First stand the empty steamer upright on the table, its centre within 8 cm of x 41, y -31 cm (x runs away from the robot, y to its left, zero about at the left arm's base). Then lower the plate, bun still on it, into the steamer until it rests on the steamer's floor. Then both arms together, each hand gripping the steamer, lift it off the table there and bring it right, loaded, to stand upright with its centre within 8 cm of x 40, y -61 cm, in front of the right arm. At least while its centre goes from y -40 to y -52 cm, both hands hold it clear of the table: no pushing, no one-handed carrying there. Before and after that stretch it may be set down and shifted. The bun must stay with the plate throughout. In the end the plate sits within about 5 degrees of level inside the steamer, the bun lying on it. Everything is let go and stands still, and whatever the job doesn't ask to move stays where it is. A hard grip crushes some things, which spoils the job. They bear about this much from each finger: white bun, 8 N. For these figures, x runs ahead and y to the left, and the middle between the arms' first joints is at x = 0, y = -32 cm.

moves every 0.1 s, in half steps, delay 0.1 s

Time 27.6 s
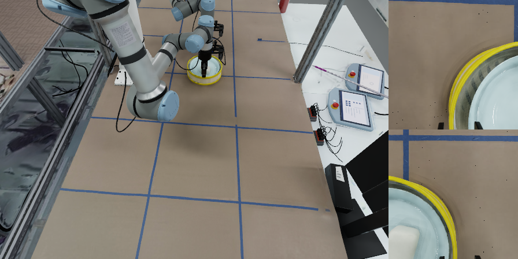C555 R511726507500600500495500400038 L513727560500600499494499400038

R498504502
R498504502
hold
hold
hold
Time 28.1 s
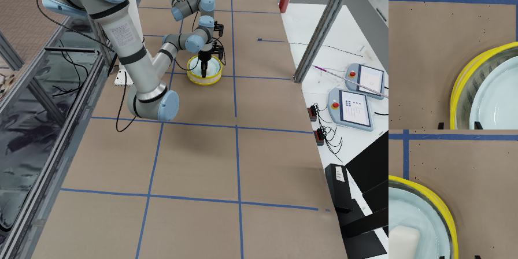C555 R511727508500600500495500400038 L512727560500600500494500400038

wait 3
L500502500
L500504502
L500508502
L500508502
L500510502
L500510502
L500510502
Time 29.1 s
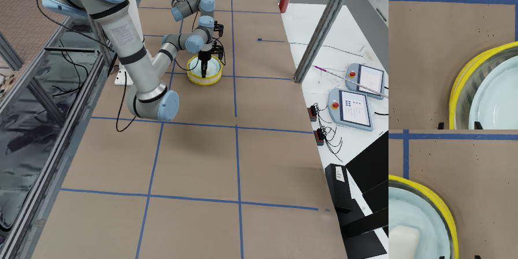C555 R510727508500600500495500400038 L512728560500600500494500400038

L500510502
L500510502
L500510500
L500510500
L500510500
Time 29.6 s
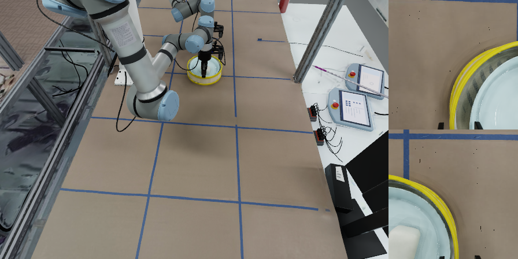C555 R510727508500600500495500400038 L512729560500600500494500400038

L500508502
L500508502
L500508502
L500510502
L500510502
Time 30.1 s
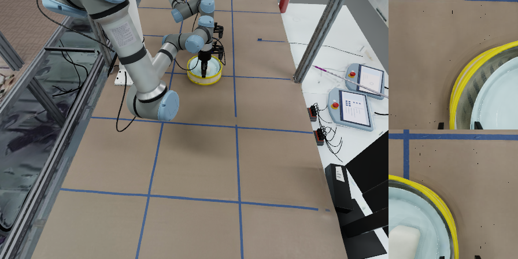C555 R510727508500600500495500400038 L512730560500600500494500400038

L500508502
L500508504
L500508504
L501508506
L500508504
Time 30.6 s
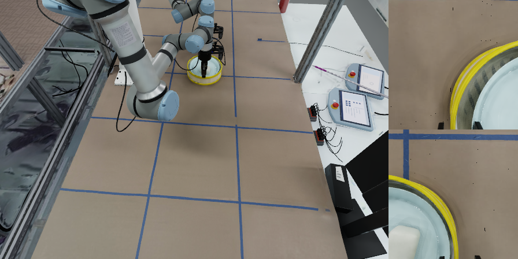C555 R510727508500600500495500400038 L512731560500600500494500400038

L501508506
L501508506
L501508508
L501508506
L501508508
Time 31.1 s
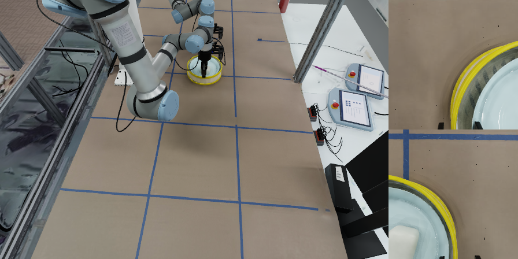C555 R510727508500600500495500400038 L512732561500600499494499400038

L501508508
L501508506
L501506506
L500504504
L500504504
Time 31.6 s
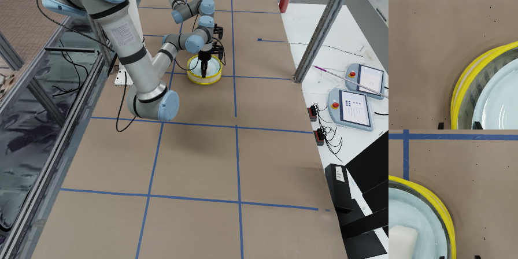C555 R510727508500600500495500400038 L513733561500600500494500400038

L500504504
L500502502
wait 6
R501502506
R501506512
R502520516
R500532522
R500536518
R499536514
R499530508500500500494
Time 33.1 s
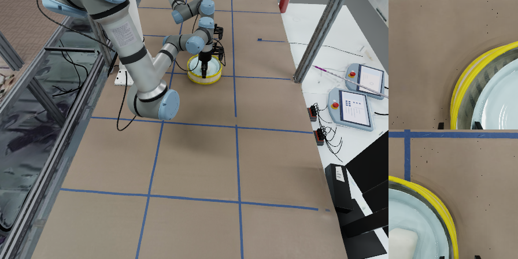C555 R511730510500600500495500400038 L513733562500600500494500400038

R499524506500500500494
R498516504500500500487
R498512504500500500487
R498506504500500500485
R496504504500500500487
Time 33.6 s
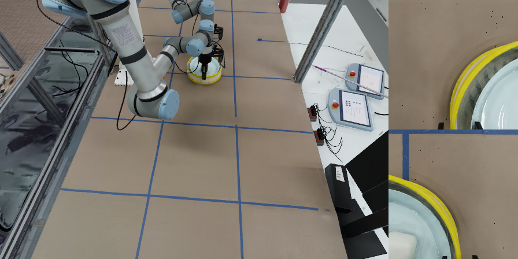C555 R511733510500600500494500400030 L513733562500600500494500400038

R496500504500500500485
R496498504500500500487
R498498502500500500479
R498498502500500500481
R498498502500500500486
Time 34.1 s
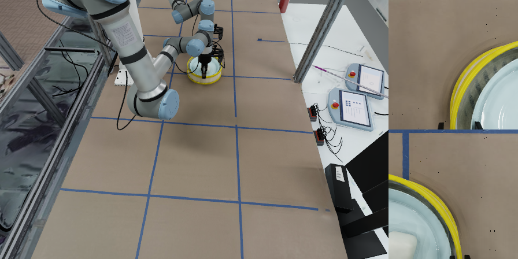C555 R511734510500600500494500400013 L513733561500600500494500400038

R498498500500500500487
R500498500500500500489
R500498500500500500489
R500500500500500500489
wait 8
L500504502
L500506502
L500506502
L500508502
L500510502
L500510502
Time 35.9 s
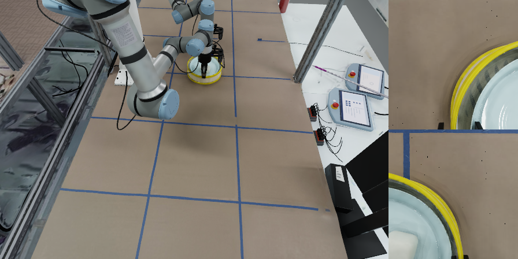C555 R511733510500600500494500400011 L513733562500600500494500400038

L498508500
L498508502
L498506502
L500506502
L500506504
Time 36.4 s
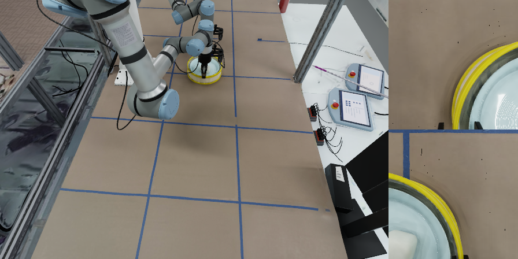C555 R511733510500600500494500400011 L513734562500600500494500400038

L500506504
L501506506
L501504506
L501504506
L500502504
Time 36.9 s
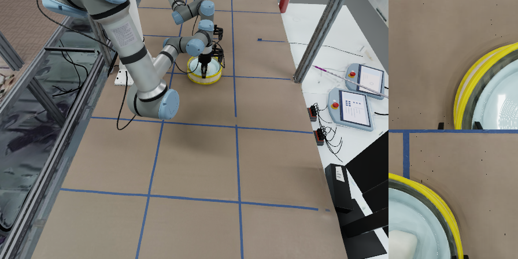C555 R511733510500600500494500400011 L513735563500600500494500400038

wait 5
L500496502
L500492502
L500490500
L502488500
L502490500500500500491
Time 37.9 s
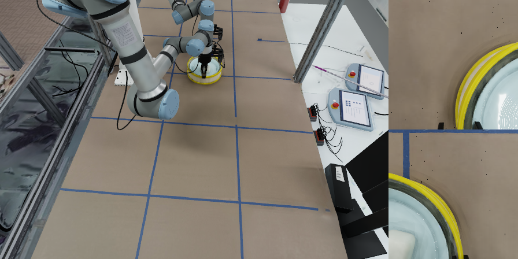C555 R511733510500600500494500400011 L512735563500600500494500400038

L502494500500500500491
L502496500500500500491
L502496498
L502496498
hold
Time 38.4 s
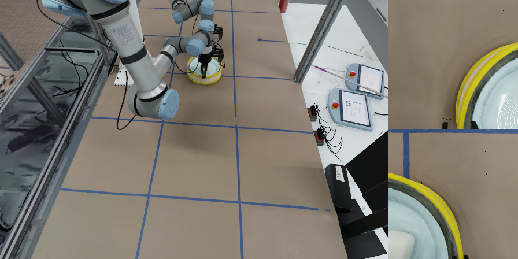C555 R511733510500600500494500400011 L512734564500600500494500400029

hold
hold
hold
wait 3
L500502500500500500490
L500502500500500500490
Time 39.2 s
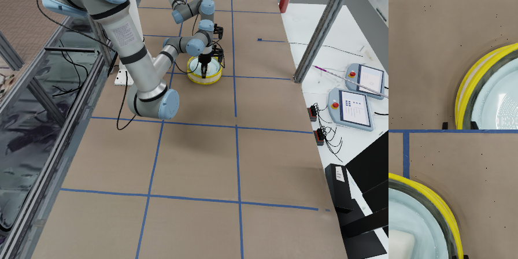C555 R511733510500600500494500400011 L513734563500600500494500400029

L500502500500500500490
hold
hold
hold
hold
